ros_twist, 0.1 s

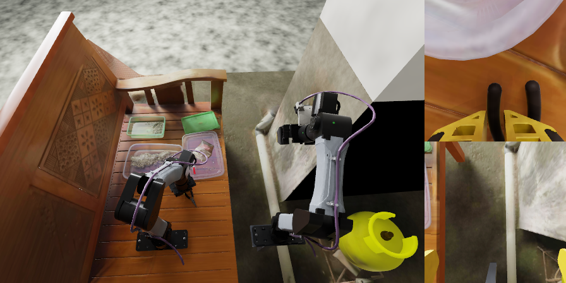R 271 -276 318, 47 1 -88, 0 -100 -1, 93. L 202 150 12, 0 0 -100, 43 -90 0, 9. Camera -155 45 971, 54 -3 -84, -5 -100 0

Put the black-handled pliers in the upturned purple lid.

right_twist: {linear: {x: 0.000, y: 0.000, z: 0.000}, angular: {x: 0.00, y: 0.00, z: 0.00}}
right_gripper: {position: 0.093}
left_twist: {linear: {x: -0.009, y: -0.028, z: 0.096}, angular: {x: 0.00, y: 0.01, z: 0.18}}
left_gripper: {position: 0.004}
